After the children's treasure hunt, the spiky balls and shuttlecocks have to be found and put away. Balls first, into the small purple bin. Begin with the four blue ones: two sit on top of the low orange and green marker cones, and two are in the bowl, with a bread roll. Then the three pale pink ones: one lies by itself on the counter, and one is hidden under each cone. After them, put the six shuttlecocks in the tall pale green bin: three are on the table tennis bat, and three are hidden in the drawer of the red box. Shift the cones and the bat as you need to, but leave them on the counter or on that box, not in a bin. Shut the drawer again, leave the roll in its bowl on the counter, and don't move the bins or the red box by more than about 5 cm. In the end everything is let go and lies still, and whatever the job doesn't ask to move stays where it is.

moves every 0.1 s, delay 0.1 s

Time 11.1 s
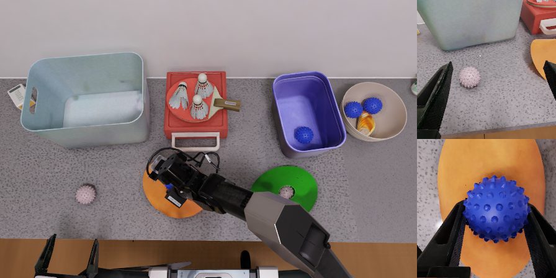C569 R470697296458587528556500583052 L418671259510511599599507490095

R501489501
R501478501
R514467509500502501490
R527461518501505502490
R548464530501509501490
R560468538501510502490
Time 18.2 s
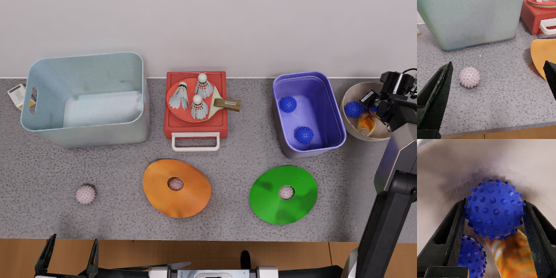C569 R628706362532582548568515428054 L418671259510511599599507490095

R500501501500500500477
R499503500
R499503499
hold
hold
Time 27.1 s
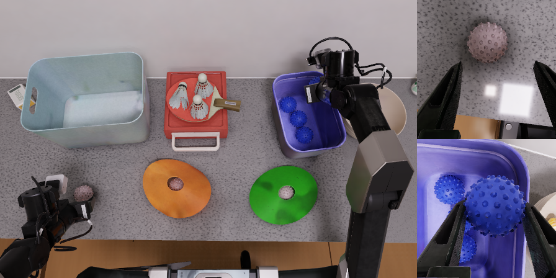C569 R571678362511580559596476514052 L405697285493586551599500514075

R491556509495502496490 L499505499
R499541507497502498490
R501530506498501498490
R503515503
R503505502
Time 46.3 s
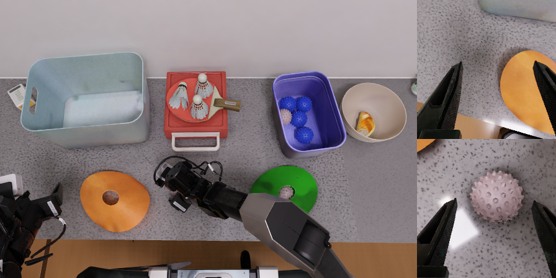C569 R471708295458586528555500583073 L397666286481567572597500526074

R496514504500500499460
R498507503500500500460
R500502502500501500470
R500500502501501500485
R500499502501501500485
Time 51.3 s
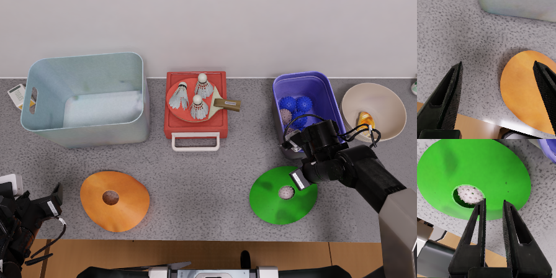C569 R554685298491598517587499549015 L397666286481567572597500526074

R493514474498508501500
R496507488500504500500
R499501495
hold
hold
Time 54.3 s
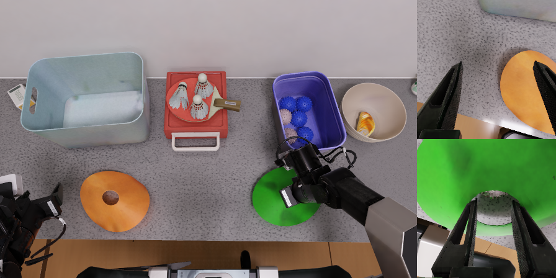C569 R551693290494599514591500541032 L397666286481567572597500526074

R547484504501502501522
R559492504501503500522
R566501503501505500522
R567507501500506500522
R567514501499506500522
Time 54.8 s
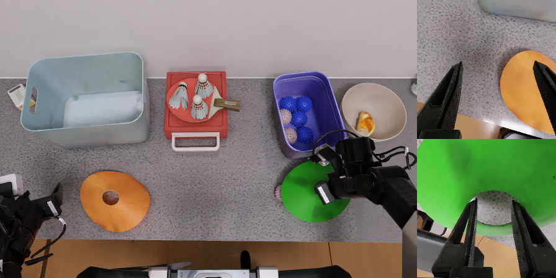C569 R573688291492598516589500545032 L397666286481567572597500526074

R566520502499506500522
R552529500499506500522
R538535498498505500522
R519532497497503501522
R507526497498502501522
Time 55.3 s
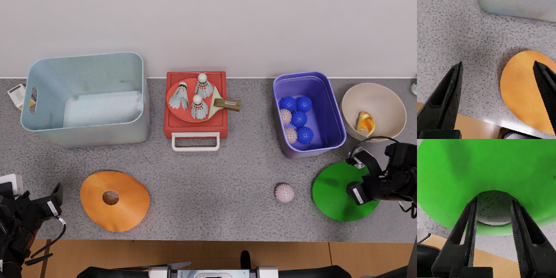C569 R596698292494598518591498541032 L397666286481567572597500526074

R502515498499501501495
R500507498499500501495
R501502500
hold
hold
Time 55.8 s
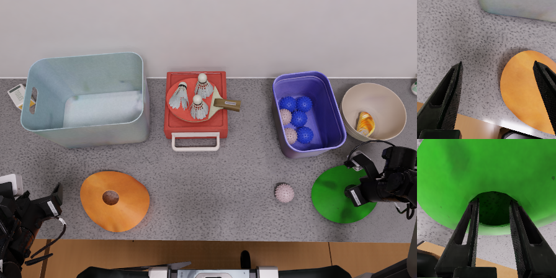C569 R597703292493598517591500540029 L397666286481567572597500526074

hold
R500500500
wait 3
R500487500
R500474500
R494466501503500500500
R487464501505500500500
R465477496509500502540
R446490494513500504540
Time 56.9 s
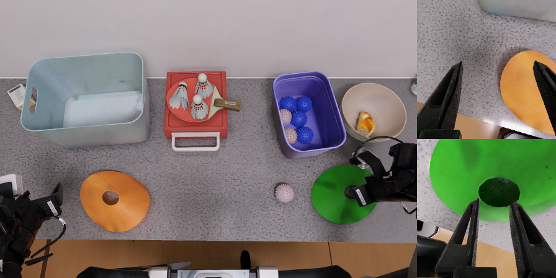C569 R594693291492598518592501538035 L397666286481567572597500526074

R429504488515497505532
R423511487517496505513
R429513486515494505500
R436512486512493505500
R453510489508494504500
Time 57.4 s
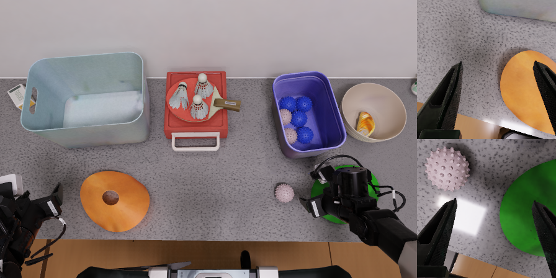C569 R564697288485590541594500534073 L397666286481567572597500526074

R464508490505494503500
R481505494503497501500
R491502496
R497501498
hold
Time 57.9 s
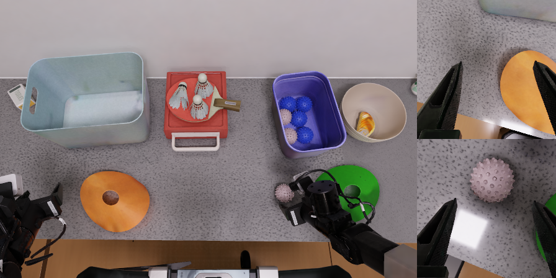C569 R553699286480586547592500539073 L397666286481567572597500526074

hold
hold
hold
R498508504
R497517508
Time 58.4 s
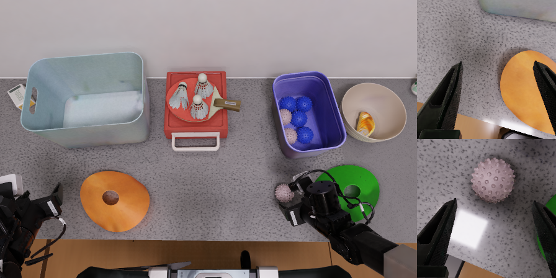C569 R552699286480586547592500539073 L397666286481567572597500526074

R496527511
R495534512497500499500
R496530509497500499500
R498525505496500498500
R500515501497500499460
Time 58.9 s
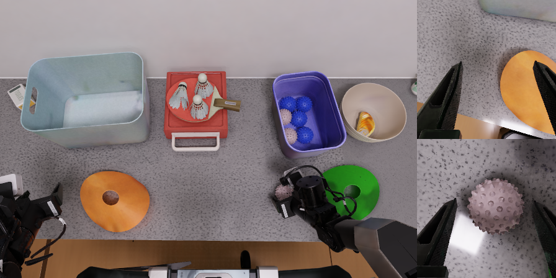C569 R550710292479585548592500539073 L397666286481567572597500526074

R500507501499500500460
R501503500500500500470
R501502500500500499484
R501502500499500499484
R501502500499500500484
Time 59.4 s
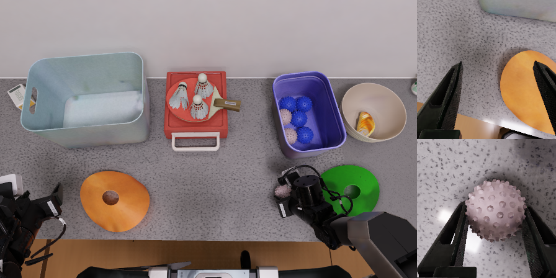C569 R549712292479586547592501539046 L397666286481567572597500526074

R501502500
R501502500
R501502500
R501502499
R502491497 L510500507500503500500
R503479494 L520500513500505500500
R506459497 L540501526500511500500
R505440508502501502490 L554500535499515500500
R507428524502502503490 L565501541499518500500
R509425534501503503490 L566502542499518500500
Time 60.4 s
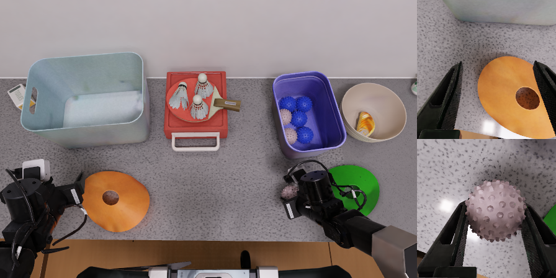C569 R552699290481590540592502539046 L412666296490567573599500514074

R512431546499505503490 L567503542498518500500
R514440550497505503490 L566502542498517501500
R515462555495505502490 L565502542499517500476
R515480558494506502490 L564502542499516500476
R515507557492505502490 L563503543499516500486
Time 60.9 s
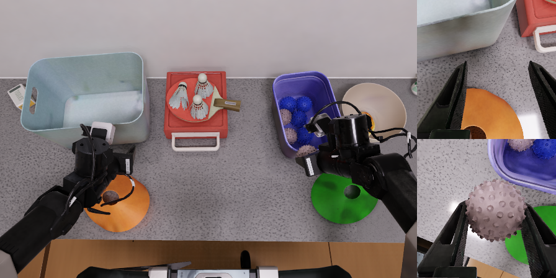C569 R557670311478590538594508534046 L443667316510569572599501486058

R515525555492504501490 L564503544499517500500
R514547544491505501490 L560505544498516500500
R512560534490504502490 L558504544499515500500
R509560520491504501490 L549504538499513500500
R507556512493503501490 L542504532499511500500
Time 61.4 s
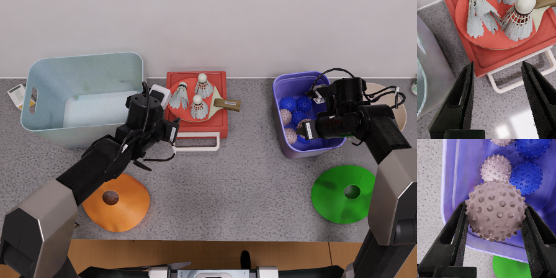C569 R562683332477593530595515527046 L472668336528570566592500460051

R503540506496502501490 L529503522500507500500
R503529503497502500490 L521500516500505499500
R502514501 L511501506500503500500
R501504501 L504498503
L502499500
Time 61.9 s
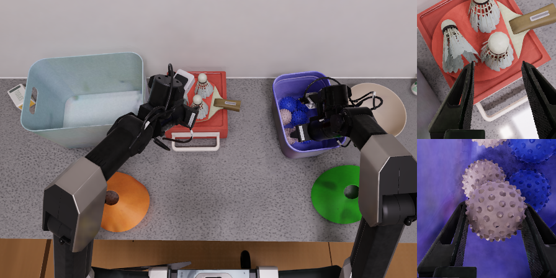C569 R563699334477594525596517524046 L482669345535571562587500451051

R501498501
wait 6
R500499500500500500520 L504507505
R500499500500500500520 L507514511
R501490498500500500515 L511522517
R502482497 L512528520
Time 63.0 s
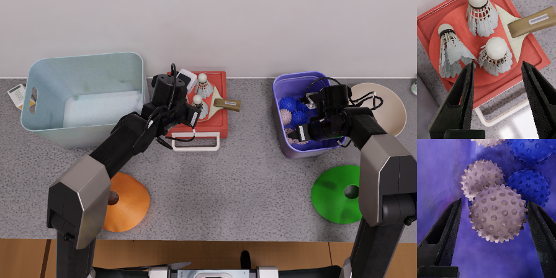C569 R563698334477594525596517524064 L484672347535570562587500451051

R506467495 L510523517
R509457492 L506516513
R511456491 L503507508500500500460
R511460491 L500501505500500500460
R509472493 L499499502500500500474
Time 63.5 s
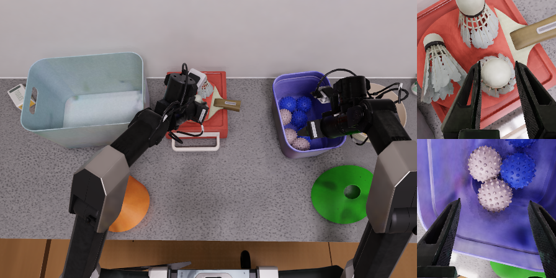C569 R566683330478594524596517523065 L488680353535571562587500451031

R506479495 L499500501500500500487
R503489497 L499501500500500500487
R501496499 L499501500500500500487
hold
hold
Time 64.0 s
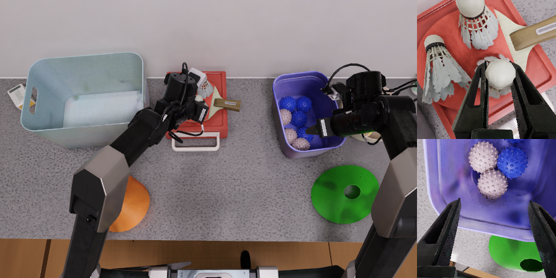C569 R569676328478594526596516523065 L488680353535571562587500450025

hold
R503499495502501500500 L506493495
R507498490503503499500 L512485490
R516493476508508497500 L513475485
R523488467513513496500 L512468483502500499490
R532481452518517495508 L490459488504499501490
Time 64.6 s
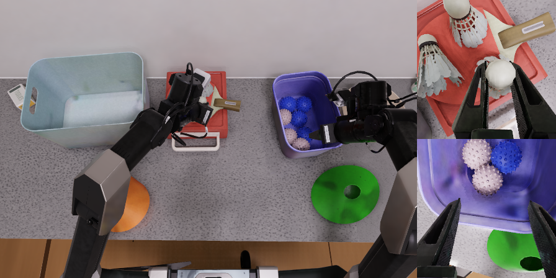C569 R572677324481593532598514517065 L492675349535571561587500450025

R537475444522519494508 L472453492505499502490
R539473439524521493505 L453451498506499503490
R540473439525521492500 L441452503506498504490
R534477446522518493500 L435459505506497505490
R530480454519516494500 L434463507507498504490
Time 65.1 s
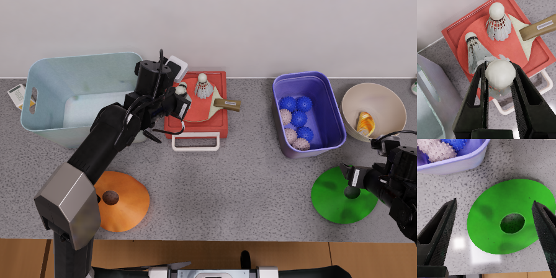C569 R589671299506579561599502488073 L475654347531568566586510450025

R522484468514512496500 L432474508505499505490
R516488476510509497500 L430484510503498506490
R509492488506505498500 L439502513500498504490
R504497495502502499500 L449516515498499503490
R501498500 L461538519494501501490
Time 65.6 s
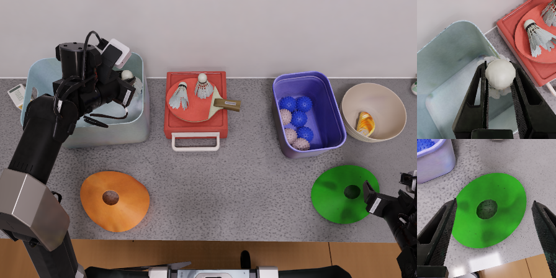C569 R598666287520567571596500473073 L445646351526566570584520450025

L470555523492501498490
L478569525491502496490
L483572525492503495490
L487570524495504494490
L489568523496504494490
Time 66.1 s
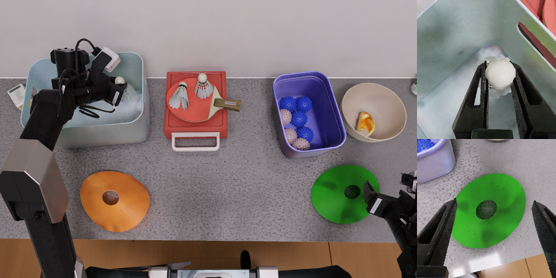C569 R598666287520567571596500473073 L434672363534571562582510443025

L491559519496503495490
L493550517497502496490
L496534513498501497490
L497523509499501498490
L498509506
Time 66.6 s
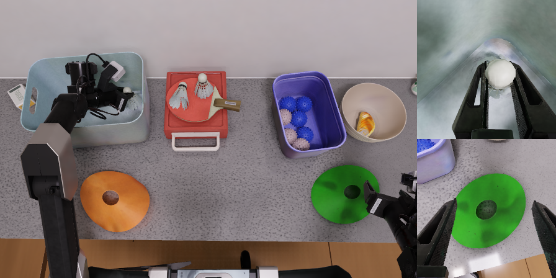C569 R598666287520567571596500473073 L432698370543572555579500439025

L498502503
L498499501
L498499501
L498498501
L499498501
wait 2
L499499500500500500520
L499498500500500500520
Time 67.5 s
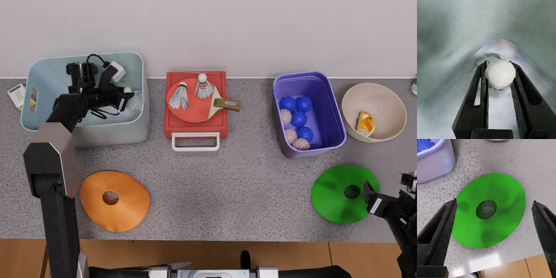C569 R598666287520567571596500473073 L431699371543571555579500439027

L497487497500500499514
L495477493
L498453488502499498500
L503436486503498496500
L516428485505498494500
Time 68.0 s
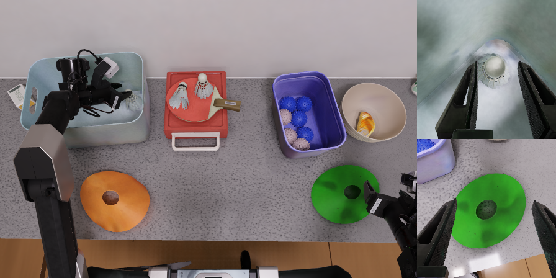C569 R598666287520567571596500473073 L430688368544570556580498439043

L525430487506498493500
L538449489505499494507
L546464491506498496507
L561487492506497499500
L573502492506496500500
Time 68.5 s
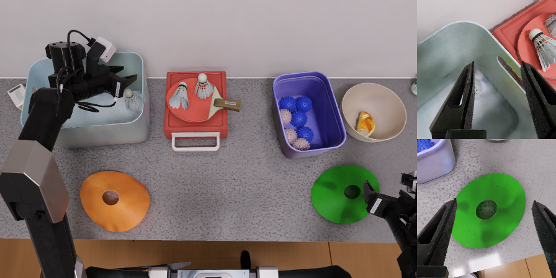C569 R598666287520567571596500473073 L444660364546559566583497445049

L579516491505497499500
L577525490505497498500
L564528491504498498500
L556527492502499499500
L539522495501498499500
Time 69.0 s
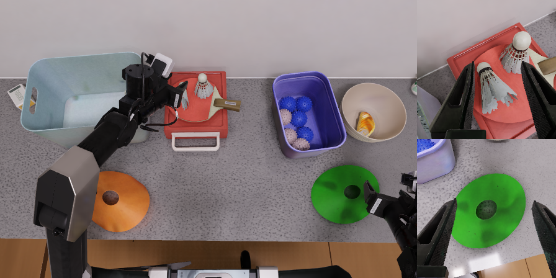C569 R598666287520567571596500473073 L477666361542550576588500452049

L528516496
L514510497
L506505499
L502503500
L501502500
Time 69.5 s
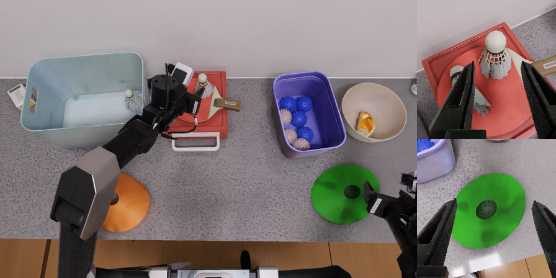C569 R598666287520567571596500473073 L485671360541549577588499453049

L501502500
L501502500
L501502499
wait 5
L503505508
L507509515
L511516523
L512520526
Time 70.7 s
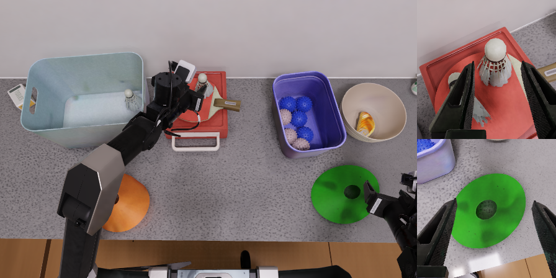C569 R598666287520567571596500473073 L488673364541548577588499453049

L510516522
L506512516
L503505509501500500461
L501500504501500500461
L499499502501500500474
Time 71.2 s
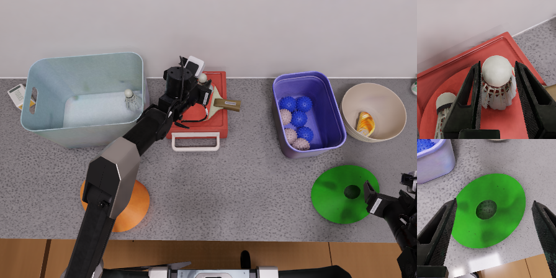C569 R598666287520567571596500473073 L492680371541549577588499453031

L499499501501500500487
L499499500500500500487
L499499500500500500487
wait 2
L499488495
L498477489
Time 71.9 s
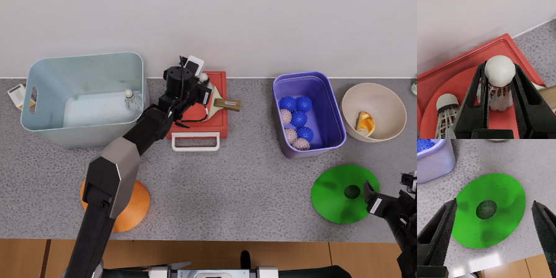C569 R598666287520567571596500473073 L492679371541549577588499453024

L490460486500500501490
L483451484
L469449487501502503490
L458450490501503505490
L441455494501502505490
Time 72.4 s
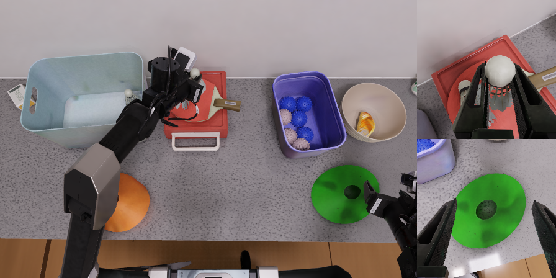C569 R598666287520567571596500473073 L484662364541552575587503450024

L434458494503502506490
L428466493503502506490
L426473493502503505490
L432493495499503505490
L438507498497502505490
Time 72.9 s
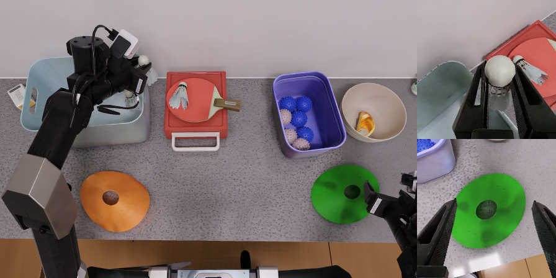C569 R598666287520567571596500473073 L453645361542553574581514444024

L447533501493503503490
L451551503491504502490
L454567505489504501490
L457572506489503500490
L464571510492504498490
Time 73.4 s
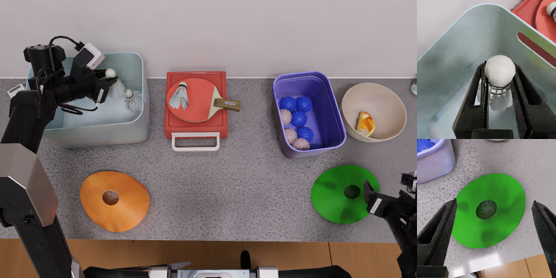C569 R598666287520567571596500473073 L429664362545562564575512435024

L469570512493504496490
L476563514495503495490
L482555514496503495490
L488537512499502496490
L491525509500501497490
